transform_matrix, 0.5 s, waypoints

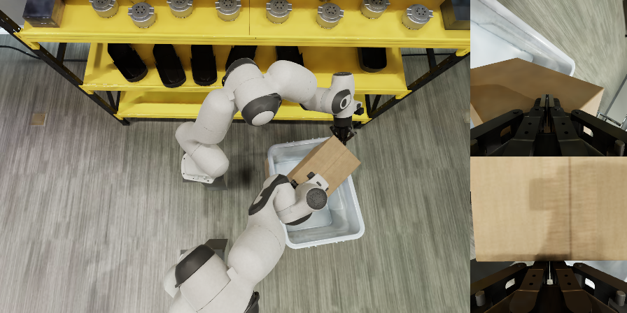R 416 99 559, 10 17 -98, 66 -75 -6, 1. L 632 315 578, 24 -64 -73, 51 -55 66, 2. Camera 125 4 1648, 0 23 -97, 100 -2 0
right matrix: 0.742 0.663 0.096 0.416 0.645 -0.746 0.166 0.099 0.182 -0.062 -0.981 0.559; gripper: 0.001
left matrix: 0.827 0.507 0.243 0.632 0.530 -0.555 -0.642 0.315 -0.191 0.659 -0.727 0.578; gripper: 0.002

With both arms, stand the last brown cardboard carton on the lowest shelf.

right matrix: 0.540 0.837 0.083 0.403 0.801 -0.542 0.255 0.130 0.258 -0.072 -0.963 0.588; gripper: 0.000
left matrix: 0.702 0.576 0.419 0.538 0.681 -0.370 -0.632 0.350 -0.209 0.729 -0.652 0.586; gripper: 0.001
